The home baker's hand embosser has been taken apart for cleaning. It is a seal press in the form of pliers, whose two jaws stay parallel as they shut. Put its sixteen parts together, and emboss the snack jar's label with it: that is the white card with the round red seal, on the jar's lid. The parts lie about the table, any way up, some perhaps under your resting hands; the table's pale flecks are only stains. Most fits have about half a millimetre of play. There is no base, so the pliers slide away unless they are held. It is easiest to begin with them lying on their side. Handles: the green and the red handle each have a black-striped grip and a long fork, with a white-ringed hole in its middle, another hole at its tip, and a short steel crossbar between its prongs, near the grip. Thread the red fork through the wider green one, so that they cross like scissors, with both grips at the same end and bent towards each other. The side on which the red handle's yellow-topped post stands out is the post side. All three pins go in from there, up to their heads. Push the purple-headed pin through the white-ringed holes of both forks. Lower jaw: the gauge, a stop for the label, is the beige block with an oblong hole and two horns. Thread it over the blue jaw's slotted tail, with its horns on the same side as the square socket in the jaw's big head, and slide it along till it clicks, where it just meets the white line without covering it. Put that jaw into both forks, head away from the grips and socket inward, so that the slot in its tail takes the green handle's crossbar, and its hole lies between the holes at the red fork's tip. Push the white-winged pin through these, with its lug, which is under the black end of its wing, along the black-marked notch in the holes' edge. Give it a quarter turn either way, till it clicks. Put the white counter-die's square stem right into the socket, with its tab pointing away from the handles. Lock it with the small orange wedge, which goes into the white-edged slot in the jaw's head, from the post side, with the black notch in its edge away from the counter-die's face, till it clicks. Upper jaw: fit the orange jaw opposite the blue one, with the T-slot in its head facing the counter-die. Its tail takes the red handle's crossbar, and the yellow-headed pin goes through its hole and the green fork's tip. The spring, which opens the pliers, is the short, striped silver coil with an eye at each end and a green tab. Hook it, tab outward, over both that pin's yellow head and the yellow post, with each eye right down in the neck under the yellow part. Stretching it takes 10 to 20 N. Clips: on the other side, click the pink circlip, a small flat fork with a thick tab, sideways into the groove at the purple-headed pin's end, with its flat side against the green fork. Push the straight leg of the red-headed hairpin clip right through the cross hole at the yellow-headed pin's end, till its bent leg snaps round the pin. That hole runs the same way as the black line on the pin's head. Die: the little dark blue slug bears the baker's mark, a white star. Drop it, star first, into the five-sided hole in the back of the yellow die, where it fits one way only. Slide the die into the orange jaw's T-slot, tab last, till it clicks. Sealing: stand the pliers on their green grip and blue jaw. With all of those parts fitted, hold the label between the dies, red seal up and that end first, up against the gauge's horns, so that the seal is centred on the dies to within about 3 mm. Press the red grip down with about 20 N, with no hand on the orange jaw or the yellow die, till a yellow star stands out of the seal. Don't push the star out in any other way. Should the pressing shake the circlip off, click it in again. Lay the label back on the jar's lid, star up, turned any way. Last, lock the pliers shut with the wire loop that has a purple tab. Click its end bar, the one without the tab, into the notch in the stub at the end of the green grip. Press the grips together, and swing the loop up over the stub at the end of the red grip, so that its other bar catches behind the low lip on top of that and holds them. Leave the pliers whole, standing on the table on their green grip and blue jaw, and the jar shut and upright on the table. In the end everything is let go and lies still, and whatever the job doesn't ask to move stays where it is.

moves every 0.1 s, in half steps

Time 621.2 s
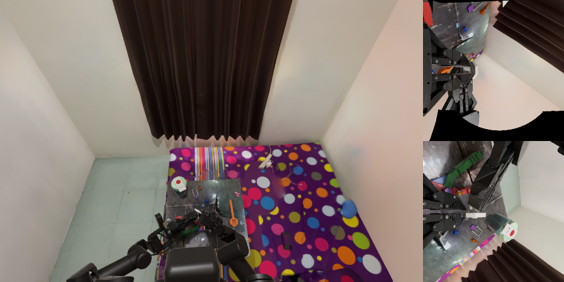C549 R492799372449562559548464580007e568776265 L485793368578503562550438440014e381757273

L500500500500500500510
L500500500500500500507
hold
hold
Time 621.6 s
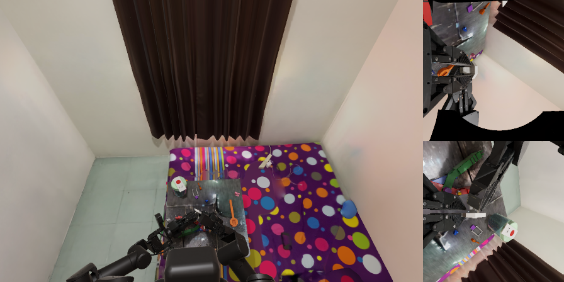C549 R492799372449562559548464580007e568776265 L485793368578503563550438440022e381757273

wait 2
L483500486
L463500469
L454504462
L456502462
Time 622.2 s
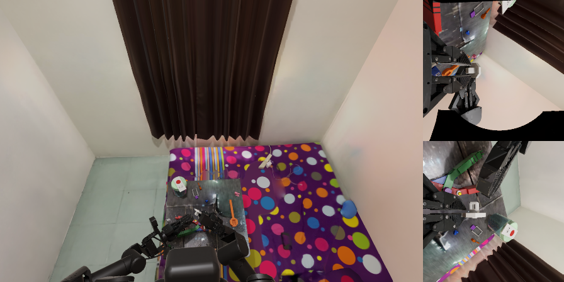C549 R492799372449563559548464580007e568775268 L478792363578502563550438440022e376752270

R519518536491492487493 L467514471499510516500
R537536575479484474493 L480528480501520532500
R560534587478482462493e539446655 L483528488504524542506
R562536566476478458493e539432643 L483530488504524544506
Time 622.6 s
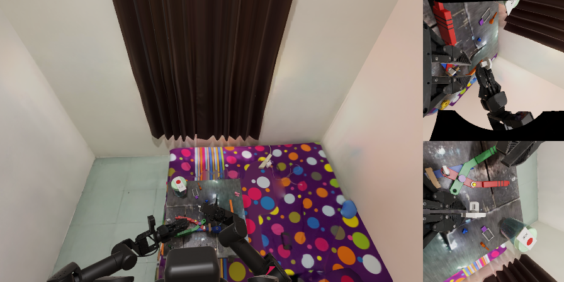C549 R498807381455578544534470589007e572771285 L474797359583518553554449433024e370744270

R564540540476476458493 L481530488502526546507
R565542524476476458493 L481532486502526548505
R564546500474476456493 L481528490504526548506
R565544486474476456493 L483530488502528548505
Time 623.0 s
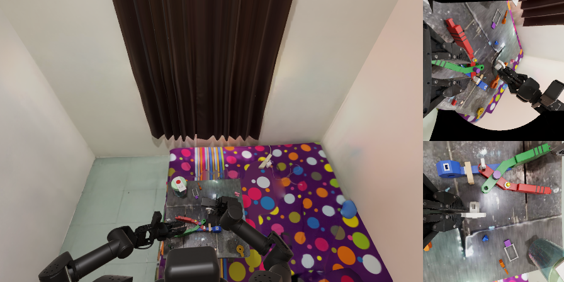C549 R512819382479596516506485599007e576757305 L469807355579551535554472421032e367736276

R560542456476478462493 L481530488502528548505
R556540435479480466493 L483528488504528546500e511504531
R535542447486488477493 L489528487504528544500e517514535
R518540472493494489493 L489524489504526542500
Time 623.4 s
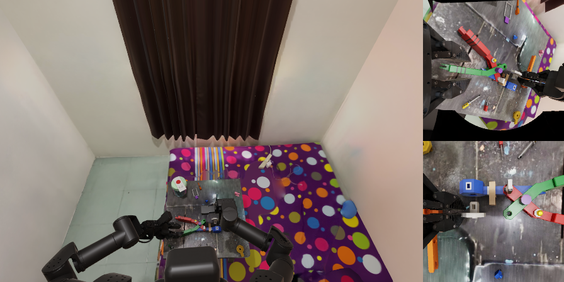C549 R522827372497600501493499600007e578753309 L464814352562576522543491410036e369736283

R511530487495496494493e501494506 L491518493503520536500
R505522489e503494506 L495516490501518528500
R506508499 L499512492500514518500
R504502502 L499508494501508512500
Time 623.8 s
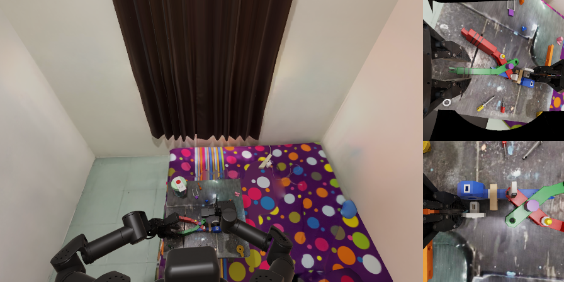C549 R522831370499600500492500600007e578752309 L462818350548586517534499406036e372737290

L502506496501504506500
L504502496
hold
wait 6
L514524505
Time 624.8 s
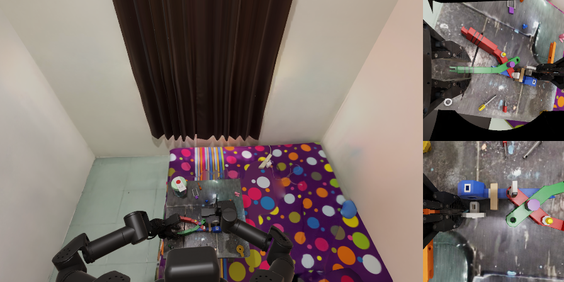C549 R523831370499600500492500600007e578752310 L462818350547587516533500406036e373737291

L527550510502504500500
L529552505
L520544500
L514528503
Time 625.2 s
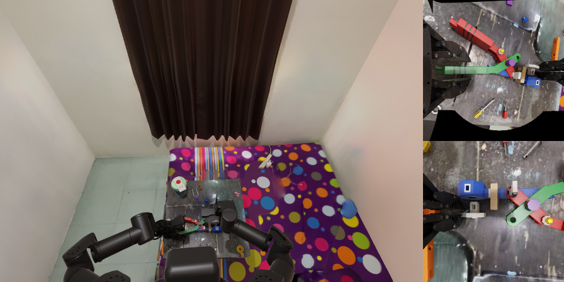C549 R523831370499600500492500600007e578752310 L467826352548586516531501405036e378742293

L508520501
L504510502500500500465
L502504500498500500465
L502502500500500500475
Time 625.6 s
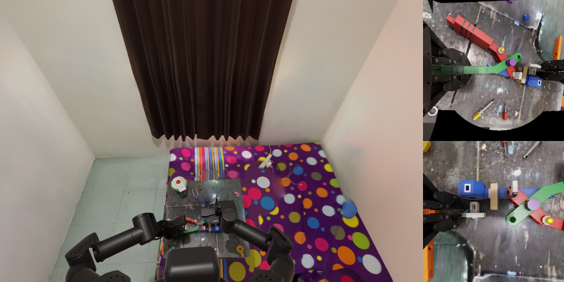C549 R523831370499600500492500600007e578752310 L468829352548586516531501405016e379744294

L500502500500500500486
L500502498500500500486
L500502498500500500485
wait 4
R504498496500502498493
R507494491500504498493
R505494491502504498493
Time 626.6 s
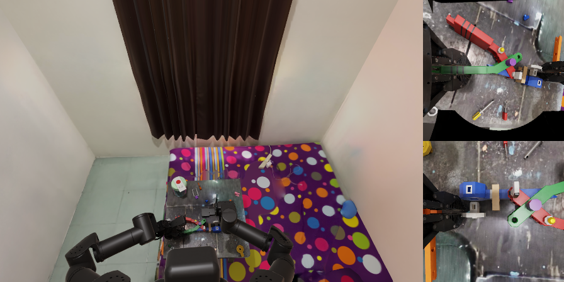C549 R524830370500600500494500600007e579752309 L468829352548586516531501405016e379744294

R503496490
R500500482
R500502480
R501502484
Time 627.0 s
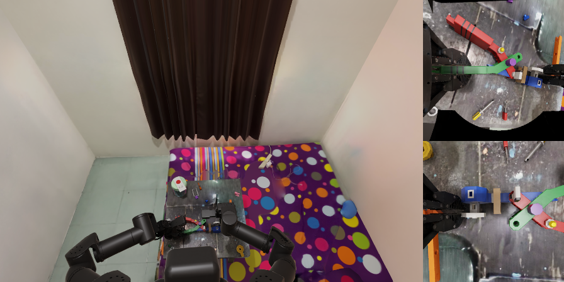C549 R524830368501600501495499600007e580752309 L468829352548586516531501405016e379744294

R499502492
R500502496e501494506
R498502496e501494506
R500500498
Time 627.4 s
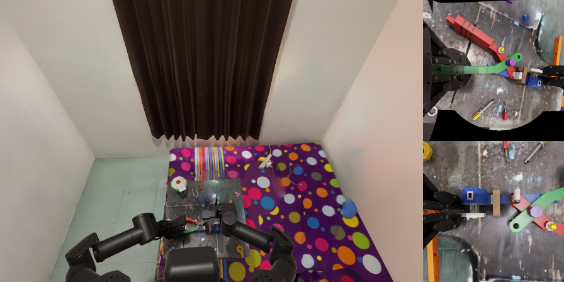C549 R524830367501600501495499600007e580752309 L468829352548586516531501405016e379744294

hold
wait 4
R499500490
R499500486
R499500486
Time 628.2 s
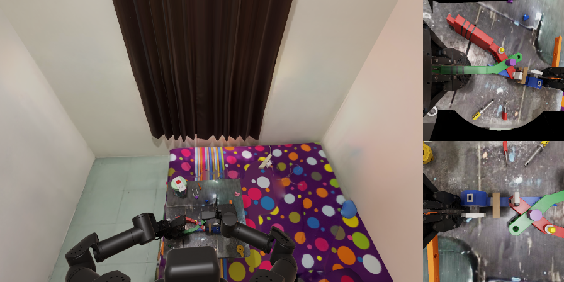C549 R524830366501600501495499600007e581752308 L468829352548586516531501405016e379744294

R501502484
R501502484
R499502484498502500493
R499500490
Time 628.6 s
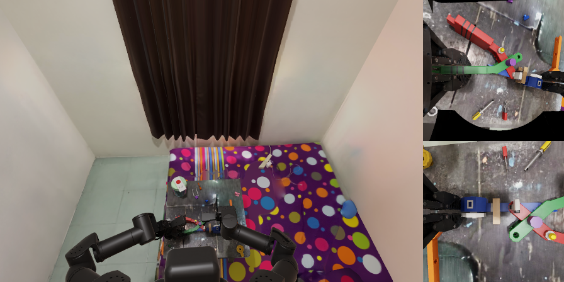C549 R524830363501600500495500600007e582752307 L469829352548586516531501405016e379744294

R498500496
hold
hold
R500500498500500502514
R500500498500500502510
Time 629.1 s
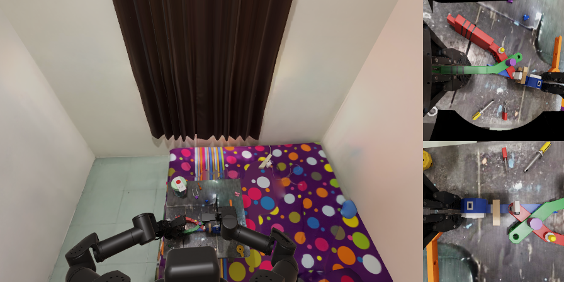C549 R524830362500600500496500600011e582752307 L469829352548586516531501405016e379744294

R500500500500500500507
hold
hold
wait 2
R498472502
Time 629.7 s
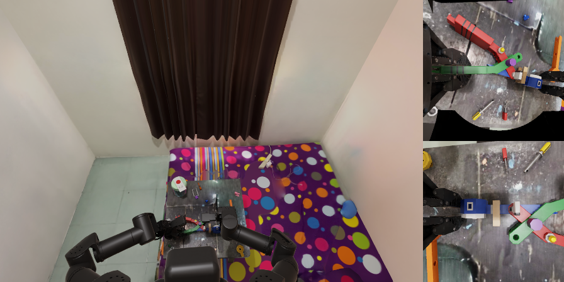C549 R524830362500600499496501600016e582752307 L469829352548586516531501405016e379744294

R500444502
R510446523507508507500
R521462536511516513500
R533484549514530519500
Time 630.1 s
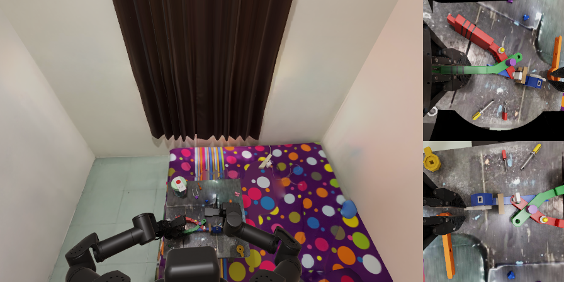C549 R527820367494600505504495600016e585750306 L469829352548586516531501405016e379744294

R532498559514536525500
R518504567517542531500
R503506572519546532500
R478508568517546533500e455552470
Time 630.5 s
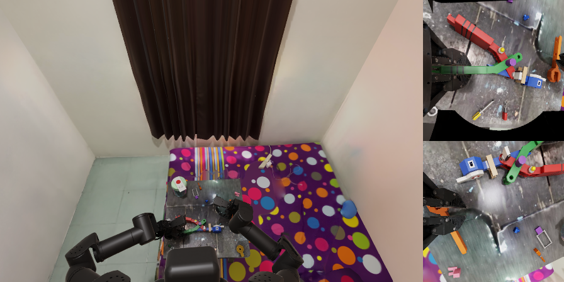C549 R529820383478595524536485592016e583758298 L469829352548586516531501405016e379744294

R466508569517546533500e437554474
R457506572517546535505
R450508571517546535505
R438508570517546535505
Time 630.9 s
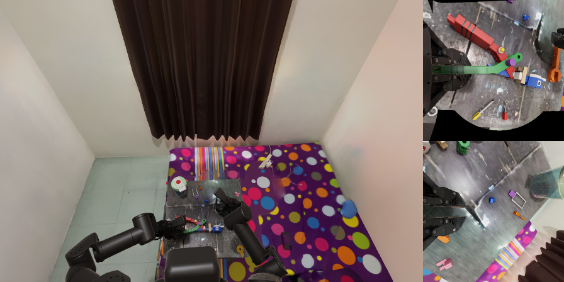C549 R519821399469583547567484573019e565768294 L469829352548586516531501405016e379744294

R430508569517546535500
R416510564517542533500
R405510557515538531500e409506498
R406510545511532527500e461494516
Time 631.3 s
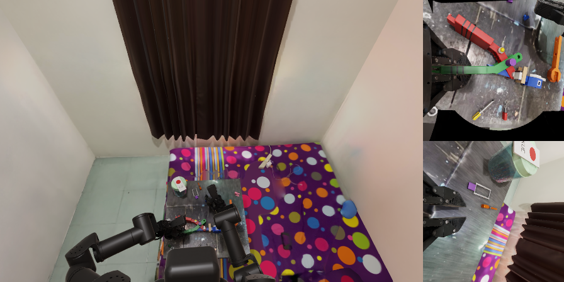C549 R503822412468569564586493550021e545773291 L469829352548586516531501405016e379744294

R425504541510526517500
R445500531507516511500
R459500518505508508500
R485500511502504502500
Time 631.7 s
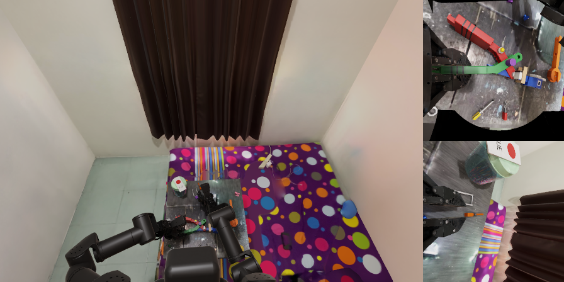C549 R491822418471563572593500537021e542771296 L469829352548586516531501405016e379744294

R496500502
hold
hold
hold
R496514520502502502500
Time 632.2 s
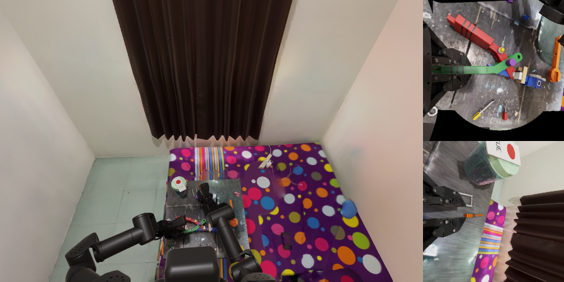C549 R490823419471562573593500537021e542770297 L469829352548586516531501405016e379744294

R492530539502504502500
R492534539
R491524533
R494514523
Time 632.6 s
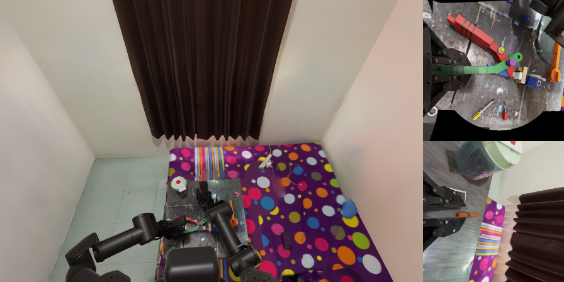C549 R488829426471562573593501536021e541766304 L469829352548586516531501405016e379744294

R497510514
R499506508500500498478e508488517
R500502504500500498478e509492511
R504500502500500498486
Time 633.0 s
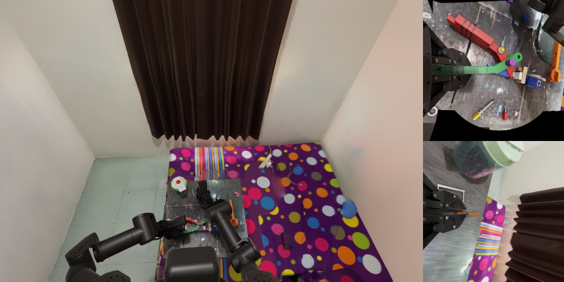C549 R488830427472562573593500536009e541764307 L469829352548586516531501405016e379744294

R502500500500500500491
R502500502500500500491
R500500502500500500491
hold
hold
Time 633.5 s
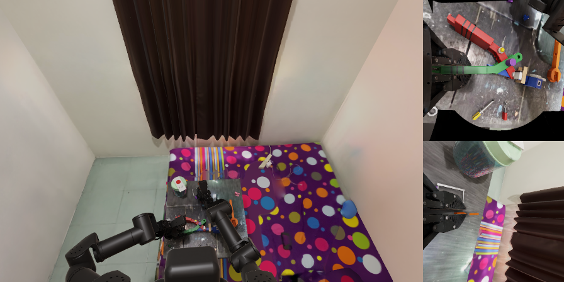C549 R488830427472562573593500536009e542764307 L469829352548586516531501405016e379744294

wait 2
R501472494502496498491
R503446490501492494491
R508450483505484486491
R512472475506478479491e565492508
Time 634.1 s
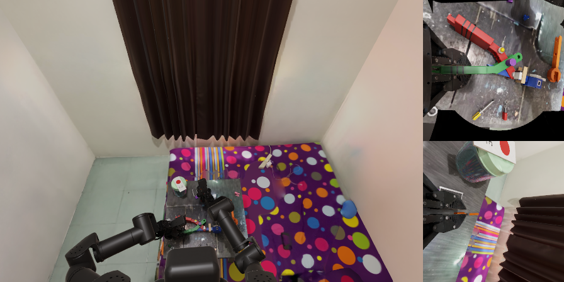C549 R488821424470563571590493544009e548764307 L469829352548586516531501405016e379744294

R515488464506470473491e575486509
R521486464507466467491
R516482460509464469491
R516484458509462467491
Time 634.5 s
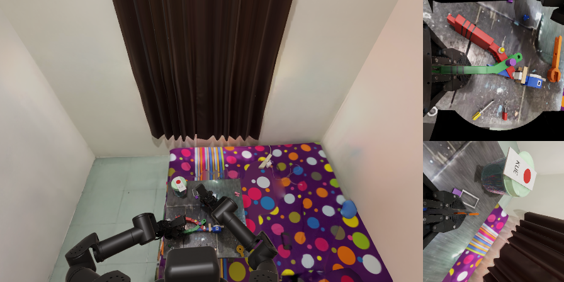C549 R492819416467567566573473563009e562760309 L469829352548586516531501405016e379744294

R522486454509460463491
R520480452508456461491
R521480450508454461491
R522480452510454461491
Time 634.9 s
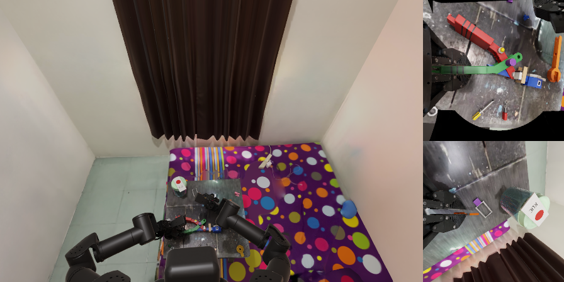C549 R495817407466572560544455578009e574753311 L469829352548586516531501405016e379744294

R521482450510456461491
R521482448510456461491
R521482450510454459491
R523482450508454459491
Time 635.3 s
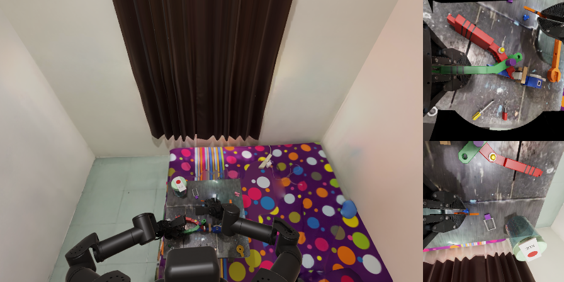C549 R500813394470579553496443582009e585739315 L469829352548586516531501405016e379744294

R521480450508456461491
R521480450510456461491
R521482448508454461491
R521484450508454461491
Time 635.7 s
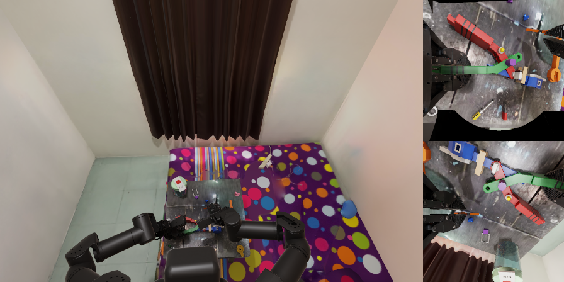C549 R504810384476584549454445570009e590726318 L469829352548586516531501405016e379744294

R524482454508456461491
R523482450508456461491
R523480450509456463491
R523482450508456461491
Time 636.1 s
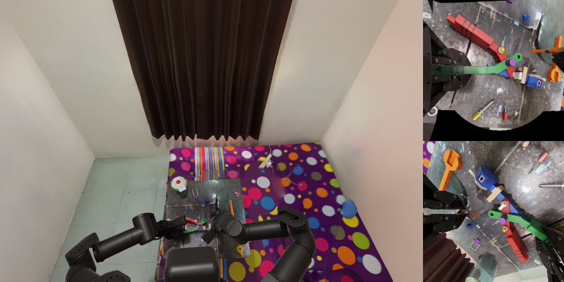C549 R509807373484586548421460546009e592714320 L469829352548586516531501405016e379744294

R522482454509458463491
R518484454509458465491
R516484456507462467491
R516486456505464469491
